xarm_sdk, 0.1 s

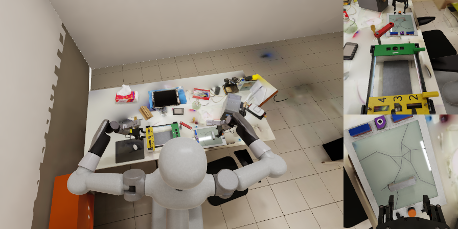R 421 -321 70, 8 21 -97, 99 -15 5, 55. L 362 249 172, 8 -69 -72, -99 -12 0, 30. Camera -80 33 1331, 46 1 -89, 0 -100 -1
right.set_servo_cartesian([421.3, -320.9, 70.2, 177.3, -12.6, 81.9])
right.set_gripper_position(676)
left.set_servo_cartesian([361.9, 249.3, 172.4, -179.8, -44.0, -83.4])
left.set_gripper_position(370)

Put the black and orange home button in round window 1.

right.set_servo_cartesian([420.8, -342.2, 71.5, 177.0, -16.8, 67.9])
right.set_gripper_position(527)
left.set_servo_cartesian([361.8, 249.2, 172.4, -179.8, -43.9, -83.3])
left.set_gripper_position(368)
